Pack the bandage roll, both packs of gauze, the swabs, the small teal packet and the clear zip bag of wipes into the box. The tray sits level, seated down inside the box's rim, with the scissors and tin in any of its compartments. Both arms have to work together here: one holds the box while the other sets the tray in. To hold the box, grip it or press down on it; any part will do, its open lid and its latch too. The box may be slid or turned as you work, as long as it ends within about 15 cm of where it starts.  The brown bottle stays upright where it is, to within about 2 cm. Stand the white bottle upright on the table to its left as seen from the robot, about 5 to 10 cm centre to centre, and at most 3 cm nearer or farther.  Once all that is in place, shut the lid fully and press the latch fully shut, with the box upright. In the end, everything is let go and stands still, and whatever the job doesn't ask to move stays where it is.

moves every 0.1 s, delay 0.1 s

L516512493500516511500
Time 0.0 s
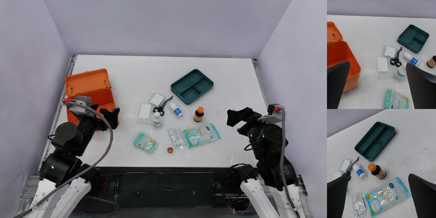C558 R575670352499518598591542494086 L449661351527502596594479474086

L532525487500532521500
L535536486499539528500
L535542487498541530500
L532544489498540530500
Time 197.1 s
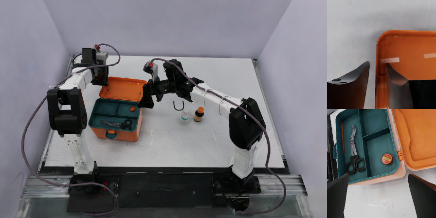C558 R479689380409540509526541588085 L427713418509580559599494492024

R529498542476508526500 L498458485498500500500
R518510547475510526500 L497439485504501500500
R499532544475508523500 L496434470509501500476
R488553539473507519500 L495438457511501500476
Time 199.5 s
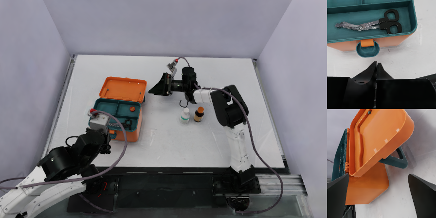C558 R487710406403515519523583551085 L447692336519552583598495480000

L484506503499490506500
L486506503498492506500
L488506502498494506500
L492505501498496505500
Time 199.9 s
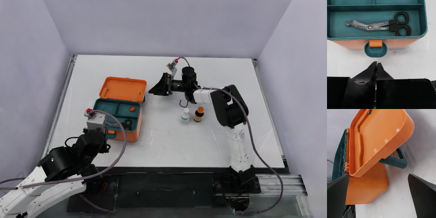C558 R487710406403515519523583551085 L445692336513552584599497486000

L497503500499499503500
hold
hold
hold
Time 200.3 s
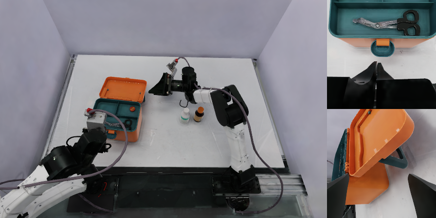C558 R487710406403515519523583551085 L443693337508554584600500490000

hold
R484500503
R469502506
R452505509
R442516507496500499500
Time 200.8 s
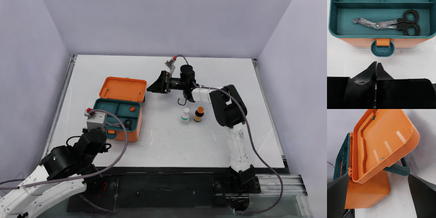C558 R483707408402512518520581555085 L443693337508554584599500490000

R451517508494501498500
R464512511494503497500
R482496512498503496500
R493481513502503497500
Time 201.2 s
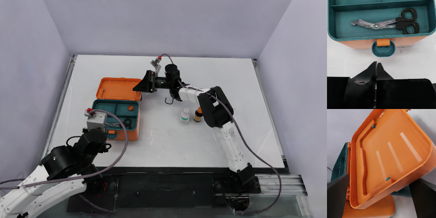C558 R467709410402513516520582554085 L443693337508554584599500490000

R499467510511501496500
R501457506519500495500
R501446498527498494500
R500432492533498495500
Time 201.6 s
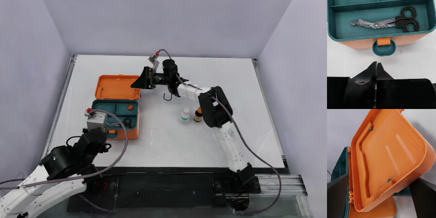C558 R466706411403517516523578558085 L443693337508554584599500490000

R498421483540496495486
R495418475545495496486
R494428464547493494472
R493444456547493493481
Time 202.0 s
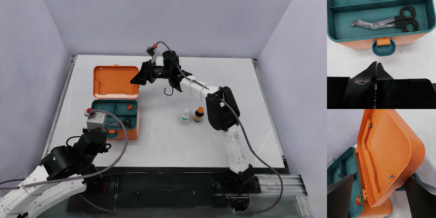C558 R466688408403516518524555580070 L443693336509554584599500490000

R495463452545493491481
R496476451543494491493
R497489450542495490493
R497495449542496491500
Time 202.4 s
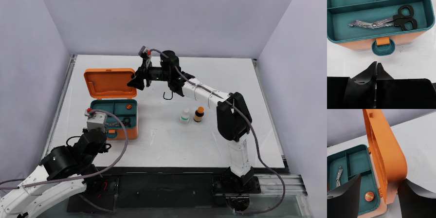C558 R464675394402515516519517597048 L443693336509554584599500489000

R497502451543496492500
R496507453544496492500
R498512459546495493506
R500516464548495493506
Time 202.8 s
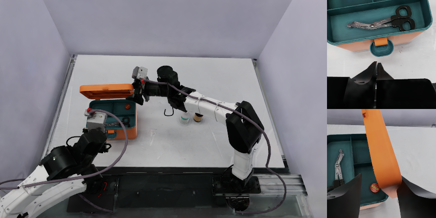C558 R463678375403518515510474596047 L443693337509554584599500489000

R505519468548496493508
R509519471549496494500
R513516477544497496505
R516511483539498498500
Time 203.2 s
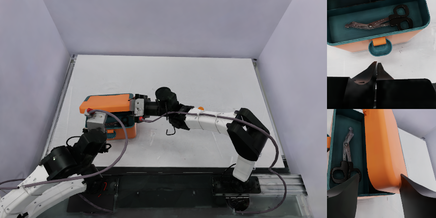C558 R464690362403522513498439579055 L443693337509554584599500489000

R521506491531500501500
R524499494525500503500
R533492496517501504460
R540491497510502504460
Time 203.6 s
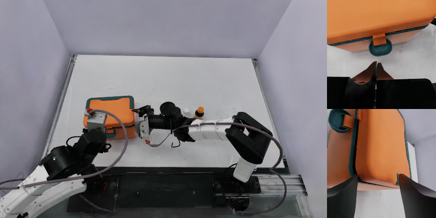C558 R470696357403521514493424564047 L443693337509554584599500489000

R531481499494506504460
R516472499479508504480
R491479499465509502486
R476492503456511500500
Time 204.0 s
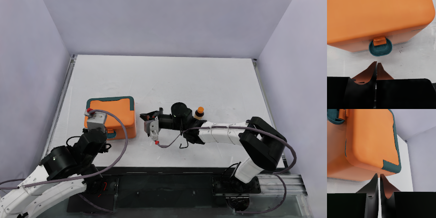C558 R476689358403517518499426568000 L443693337509554584599500489000

R467506507451512497500
R464525506447512494500
R470541505449511492500
R477544503454510492500
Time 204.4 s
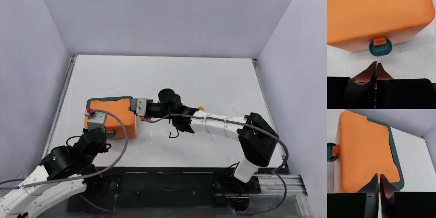C558 R464682361404520517507456590000 L443693337509554584599500489000

R488545499467508494500
R495543497479506495500
R500540496488504497500
R501538497493503498500
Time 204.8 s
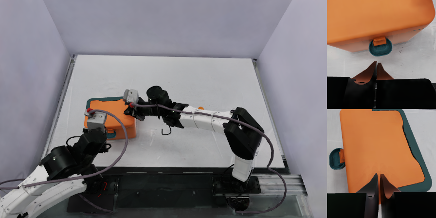C558 R459691363406530516512483598000 L443693337509554584599500489000

R502537497495502498500
R502535498497502498500
R503530497497502497500
R504529497496502496500
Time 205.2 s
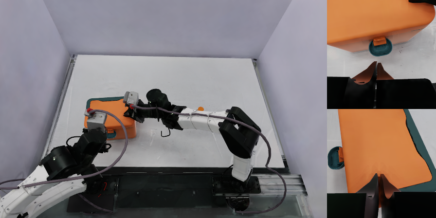C558 R458694363405528517513485598000 L443693337509554584599500489000

R505530496495502495500
R506530496495502494500
R506530496495502494500
R506530496495502494500
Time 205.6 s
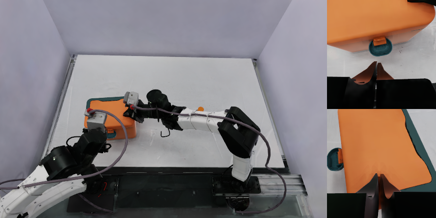C558 R458694363405527517513484598000 L443693337509554584599500489000

R506529495495501494500
R506529495494501493500
R507529495494501492500
R507528495494501492500
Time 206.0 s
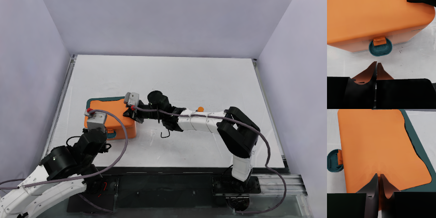C558 R458694363405524518514484598000 L443693337509554584599500489000

R507528495494500492500
R507528495494500491500
R507528495494500491500
R507528495494500491500
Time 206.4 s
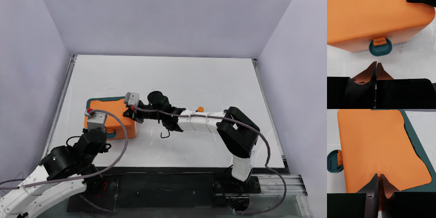C558 R458694363405524518514484598000 L443693337509554584599500489000

R507528495494500491500 L501506499500495500500
R507528495494500491500 L503513499500490500500
R507528495494500491500 L502519498499485501500
R507528495494500491500 L496524499499478502500
R507528495494500491500 L491531501500473502500
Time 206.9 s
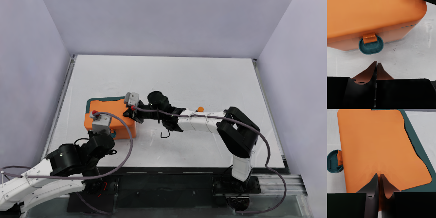C558 R458694363405524518514484598000 L448698335507556583600500492000

R507528495494500491500 L490538502502471500500
R507528495494500491500 L488543506504476500500
R507528495494500491500 L488542508505483499500
R507528495494500491500 L491529516506489497500
